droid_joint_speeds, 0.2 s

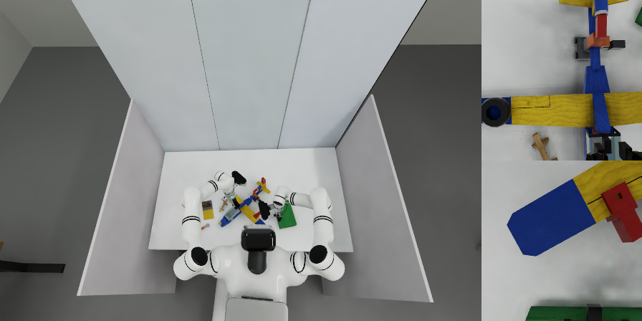R joints 64 95 -166 -67 74 55 -36, 310 -147 60, 2 -8 -100, 98 21 1, 54. L joints -72 -95 154 48 81 63 190, 346 100 112, -13 -12 -98, -74 -65 18, 23. Camera -90 41 1522, 46 2 -89, 0 -100 -2

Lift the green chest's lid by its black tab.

[-0.14, 0.16, 0.28, 0.13, -0.24, 0.19, -0.09, 0.23, 0.00, 0.00, 0.00, 0.00, 0.00, 0.00, 0.00, 0.61]
